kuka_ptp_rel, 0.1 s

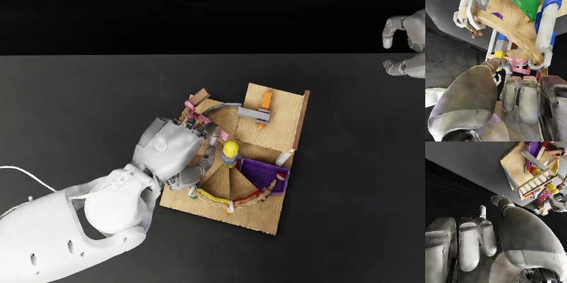R joints 101 -52 -16 70 -81 12 7, 583 -268 250, 2 26 -97, -100 6 0, 24, tips -48 -78 195, -44 -109 195, -26 -77 96, -8 -80 90, 10 -86 79. L joints 80 -56 -11 115 -101 -18 -27, 420 31 214, 23 -53 -81, 95 -4 30, 0, tips -40 91 186, -40 96 186, -25 79 99, -6 81 93, 14 87 84. Camera 260 33 1030, 20 0 -98, 2 -100 0

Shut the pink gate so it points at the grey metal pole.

R: GRIP(25.5)
